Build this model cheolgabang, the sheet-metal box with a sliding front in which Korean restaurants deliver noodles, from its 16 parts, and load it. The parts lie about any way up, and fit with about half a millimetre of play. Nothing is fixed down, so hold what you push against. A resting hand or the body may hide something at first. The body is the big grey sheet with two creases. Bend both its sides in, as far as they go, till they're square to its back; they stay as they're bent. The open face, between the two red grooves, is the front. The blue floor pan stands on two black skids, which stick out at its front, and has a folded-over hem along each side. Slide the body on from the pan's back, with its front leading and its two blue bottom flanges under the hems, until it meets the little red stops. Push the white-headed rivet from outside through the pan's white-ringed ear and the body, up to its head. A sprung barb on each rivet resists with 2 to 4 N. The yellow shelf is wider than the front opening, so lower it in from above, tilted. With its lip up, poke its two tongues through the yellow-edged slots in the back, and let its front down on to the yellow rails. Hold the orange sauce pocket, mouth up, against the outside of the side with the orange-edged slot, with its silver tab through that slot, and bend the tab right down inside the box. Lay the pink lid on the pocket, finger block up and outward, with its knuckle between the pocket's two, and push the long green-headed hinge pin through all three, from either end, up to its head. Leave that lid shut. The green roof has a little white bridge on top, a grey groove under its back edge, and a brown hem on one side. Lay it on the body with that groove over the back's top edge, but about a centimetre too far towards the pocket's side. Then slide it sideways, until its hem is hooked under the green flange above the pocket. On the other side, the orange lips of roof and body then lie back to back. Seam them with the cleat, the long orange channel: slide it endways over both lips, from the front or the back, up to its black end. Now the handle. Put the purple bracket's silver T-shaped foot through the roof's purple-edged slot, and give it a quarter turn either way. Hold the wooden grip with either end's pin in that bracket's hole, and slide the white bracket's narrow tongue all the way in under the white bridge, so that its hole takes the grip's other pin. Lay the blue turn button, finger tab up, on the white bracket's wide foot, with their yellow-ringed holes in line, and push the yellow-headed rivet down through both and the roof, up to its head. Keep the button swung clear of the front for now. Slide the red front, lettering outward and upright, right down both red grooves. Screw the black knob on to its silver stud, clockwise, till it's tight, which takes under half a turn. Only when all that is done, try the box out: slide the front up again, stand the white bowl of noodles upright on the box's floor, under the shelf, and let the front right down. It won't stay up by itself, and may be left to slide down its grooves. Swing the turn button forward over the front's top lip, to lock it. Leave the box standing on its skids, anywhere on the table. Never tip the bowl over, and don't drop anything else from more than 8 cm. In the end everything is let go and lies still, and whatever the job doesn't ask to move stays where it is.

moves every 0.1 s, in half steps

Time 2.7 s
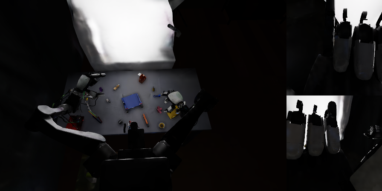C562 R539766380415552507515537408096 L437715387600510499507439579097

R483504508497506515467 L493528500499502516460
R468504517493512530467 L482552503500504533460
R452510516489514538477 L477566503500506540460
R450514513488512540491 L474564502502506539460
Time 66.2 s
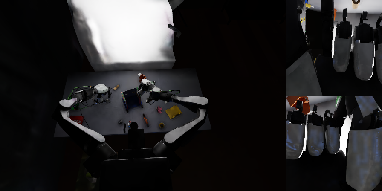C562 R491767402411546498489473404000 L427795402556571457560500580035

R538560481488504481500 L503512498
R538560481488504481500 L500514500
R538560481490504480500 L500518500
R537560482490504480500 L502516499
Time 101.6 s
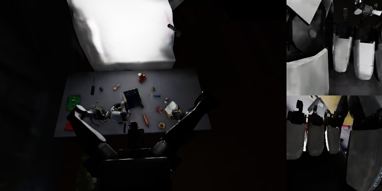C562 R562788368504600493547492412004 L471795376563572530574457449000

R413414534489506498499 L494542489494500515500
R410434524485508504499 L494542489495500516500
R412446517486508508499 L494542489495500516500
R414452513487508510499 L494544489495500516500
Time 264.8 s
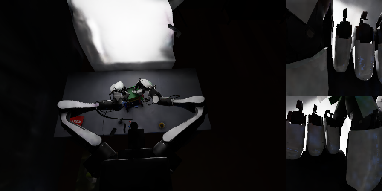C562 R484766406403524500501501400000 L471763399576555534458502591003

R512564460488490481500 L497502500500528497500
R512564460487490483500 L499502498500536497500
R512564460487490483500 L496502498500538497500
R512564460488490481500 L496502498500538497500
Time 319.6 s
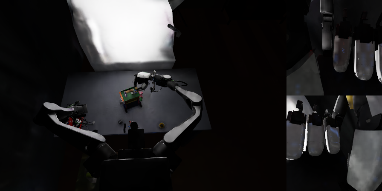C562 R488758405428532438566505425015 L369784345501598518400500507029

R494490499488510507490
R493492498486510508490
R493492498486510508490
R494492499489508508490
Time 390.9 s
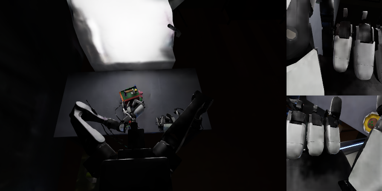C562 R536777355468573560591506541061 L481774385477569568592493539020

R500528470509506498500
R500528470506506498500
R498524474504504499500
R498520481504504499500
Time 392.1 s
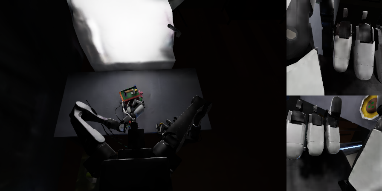C562 R535784346472567569593500537062 L481774385477569568592493539020

R501502504
R501502504
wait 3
R501520502503502500500
R501536502
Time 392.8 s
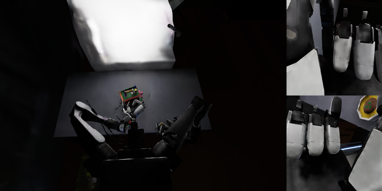C562 R536786346473567570593499536062 L481774385477569568592493539020

R500542500
R500530500
R498524501
R498520501
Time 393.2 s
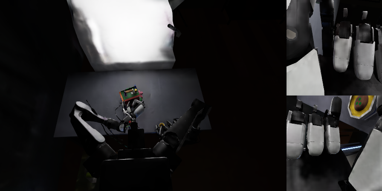C562 R536791346473566570593499536062 L481774385477569568592493539020

R498520501
R500512500
R500512500
R498514501
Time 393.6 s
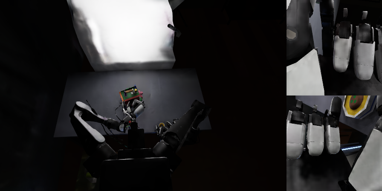C562 R536794346473566570593499536062 L481774385477569568592493539020

R497516500
R497516500
R500510500
R500504500501500502492
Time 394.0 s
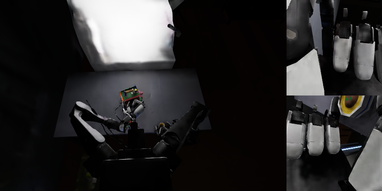C562 R536797346473567570593499536062 L481774385477569568592493539020

R498500501501500502492
R498500501500500500495
hold
hold
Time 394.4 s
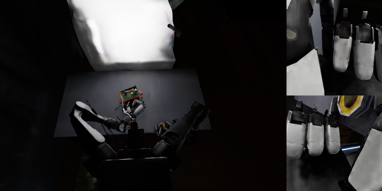C562 R536797346473566570593499536059 L481774385477569568592493539020

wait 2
R500500500500500500484
R500500500500500500484
R500500500500500500488
hold
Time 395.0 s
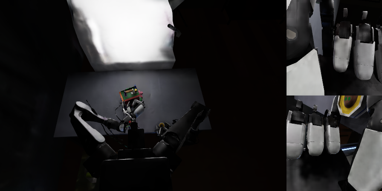C562 R536797346473566570593499536045 L481774385477569568592493539020

hold
hold
hold
R500500500500500500460
R500500500500500500460
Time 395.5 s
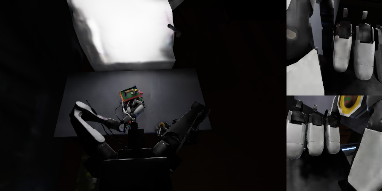C562 R536797346473566570593499536044 L481774385477569568592493539020

R500500500500500500460
R500500500500500500460
R500500500500500500460
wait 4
R502474499 L502488499
R502448499 L502476499
R478440514 L502464499
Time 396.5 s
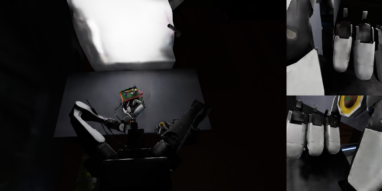C562 R535793346474567570593499536044 L481773385476570567592494539020

R457448530 L500452500
R459464529 L500462500
R455484530 L500466500
R444502532 L500466500
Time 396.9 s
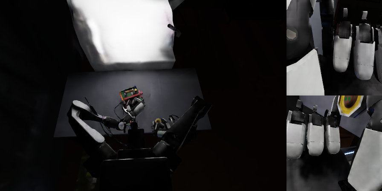C562 R527787352474567570593499536044 L481766385476570567592494539020

R435504537 L500460500
R432502537 L500460500
R432504537 L498460501
R434504538500498503490 L500460500
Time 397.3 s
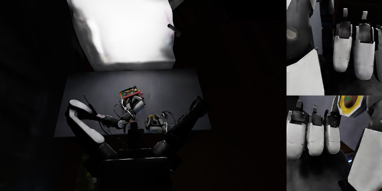C562 R515788359474567570593499536044 L481759385476570567592494539020

R432506537 L500460500
R432506539 L500460500
R435506540 L500462500
R434506538 L500476500
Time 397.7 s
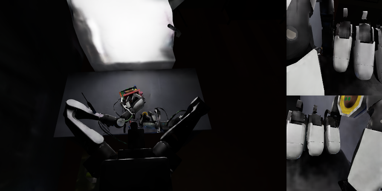C562 R504789366473567569593500537044 L481753385476570567592494539020

R434506538 L500488500
R435506534502498499490 L500496500
R457504523 L500496500
R466504518 L500496500
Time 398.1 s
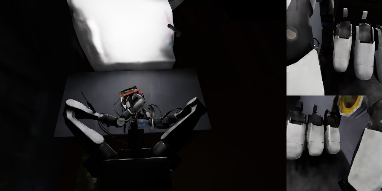C562 R493790373473566570593499537044 L481752385476570567592494539020

R468504517 L500496500
R468504517 L503496500
R471500515
R477502510
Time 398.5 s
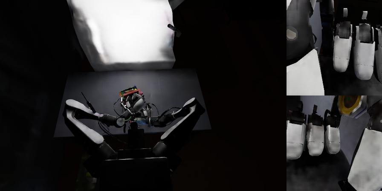C562 R487791376473567570593499537044 L481752385476570567592494539020

R482502509
R483502508
R483500508
R485500507
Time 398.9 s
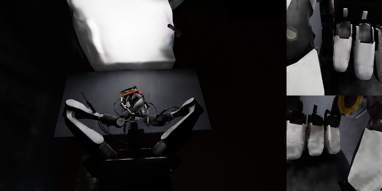C562 R485791377473567570593499537044 L481751385476570568592494539020

R485502507
R491502504
R496500501
hold
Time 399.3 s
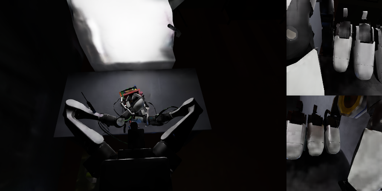C562 R483791378473567570593499537044 L481751385476570568592494539020

hold
R491498517498498501490
R484496532
R487492530
R488496527
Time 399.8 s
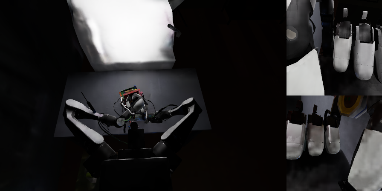C562 R481791383472567569593500537044 L481751385476570568592494539020

R488500524
R488500524
R490498520
R491502517
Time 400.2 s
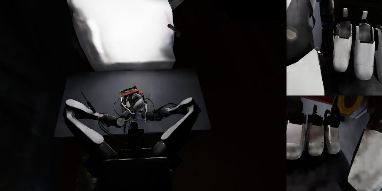C562 R480791387472567569593500537044 L481751385476570568592494539020

R492502516
R492500516
R493500510
R495504506
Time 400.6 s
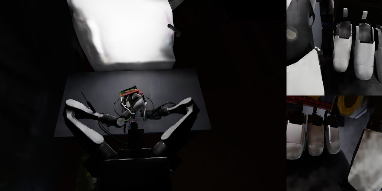C562 R478791389472567569593500538044 L481751385476570568592494539020

R498510504
R498510501
R500504500
hold
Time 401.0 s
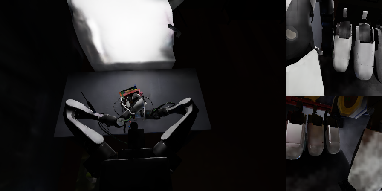C562 R478792390472567569593500538044 L481751385476570568592494539020

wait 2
R502502499
R502504499
R500502500501498502514
R498500501501498502512
R500500500500500500510
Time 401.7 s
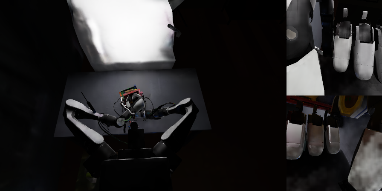C562 R478792389471566569592500539045 L481751385476570568592494539020

R501502502500500500505
R500502500500500500505
R500500500500500500505
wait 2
R507500490
R513498480
R515500471
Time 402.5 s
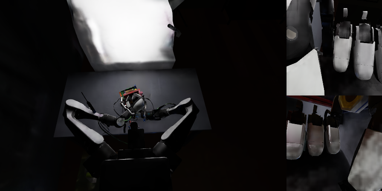C562 R479793387471566569592500539046 L481751385476570568592494539020

R515498471
R514498469
R513498470
R506502478501508502482
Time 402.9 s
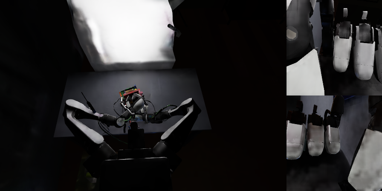C562 R481792382471566569592500539046 L481751385476570568592494539020

R500506487504514502482
R498512491501516504467
R494514489501514504474
R491510502500508503485
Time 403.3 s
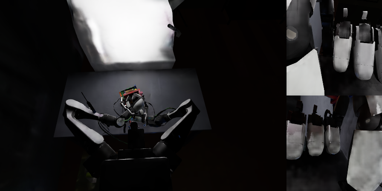C562 R482794382478562575596499529013 L481751385476570568592494539020

R487504513
R489500521
R489496526
R488498524
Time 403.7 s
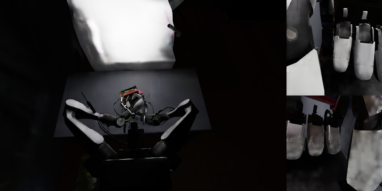C562 R480794386478563575596500528011 L481751385476570568592494539020

R487500523
R487500523
R489500521
R493498513
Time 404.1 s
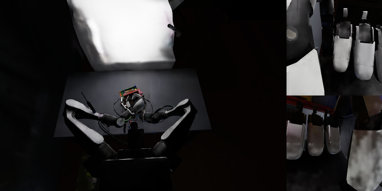C562 R479794390478563575596500528011 L481751385476570568592494539020

R496498505
R507496482
R516494468
R520496460
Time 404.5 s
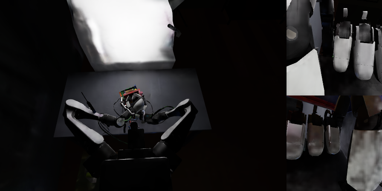C562 R479793387478562575596500529011 L481751385476570568592494539020

R516498475
R514496482
R511494482
R510494480
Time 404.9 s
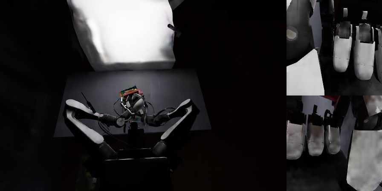C562 R482793382478562575596500529011 L481751385476570568592494539020

R508498481
R508498484
R506496485
R506496485
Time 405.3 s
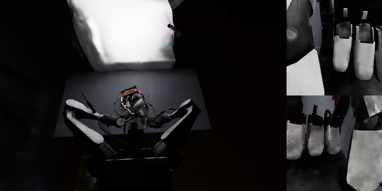C562 R483792380478562575596500529011 L481751385476570568592494539020

R506496488
R505498494
hold
hold
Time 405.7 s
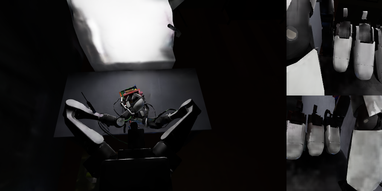C562 R484792379478562575596500529011 L481751385476570568592494539020

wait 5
R527494489
R554488479
R563488477
R567486482502498499500
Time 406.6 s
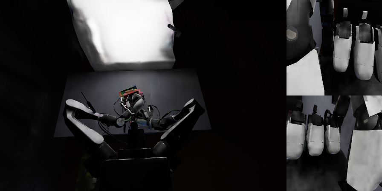C562 R493790375478563574596501528011 L481751385476570568592494539020

R569482482
R566482485502496499500
R568480491502492499507 L498516501
R572478495502490499507 L498534501
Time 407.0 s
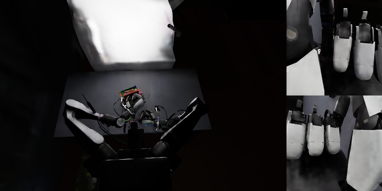C562 R505787371474563573595502532011 L481752385477569568592493539020

R570478499503490498500 L500540500
R572478503505490496516 L500542500
R576476500503490498515 L503544500
R570480499503490498512 L503540500
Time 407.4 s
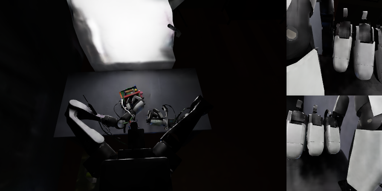C562 R518783370470563572592501538018 L481760385477570568592493539020

R567480499503490498521 L502538499
R560482500502490499519 L502534499
R554484499502492499515 L502532499
R544488502502494499510 L502526499
